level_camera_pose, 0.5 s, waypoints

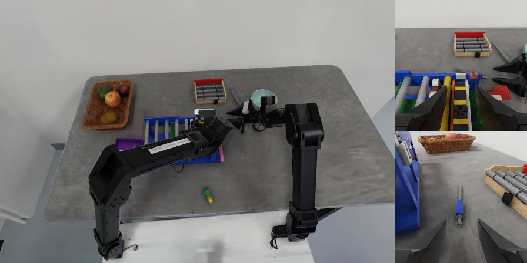R 128 832 649, -91 33 25, 27 1 96, 40. L 16 689 516, -6 50 87, 100 1 6, 35. Camera 865, -1 82 57, 100 1 0
R532708412409533525527501596040 L504672379494550587600501506035

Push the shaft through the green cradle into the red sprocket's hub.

R531710411409533524526503597040 L504672379495550586600501506034
